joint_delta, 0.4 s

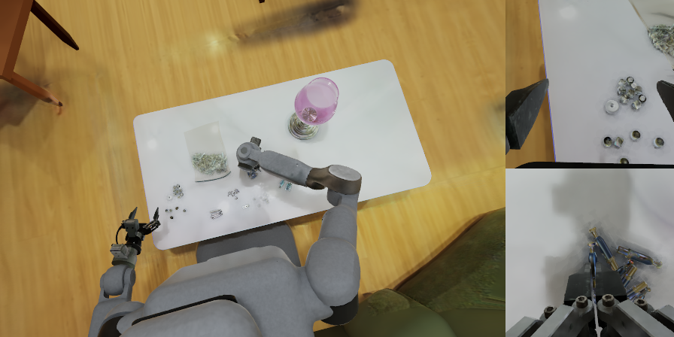R joints -25 59 -44 77 133 -7 66, 390 -129 10, 0 0 -100, -52 -85 0, 7. L joints 117 -54 -44 -114 -29 4 10, 294 335 183, 78 -20 -59, -24 -97 2, 88. Camera 193 -97 1232, 15 -3 -99, -23 -97 0

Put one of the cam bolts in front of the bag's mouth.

R504491505521507503516493
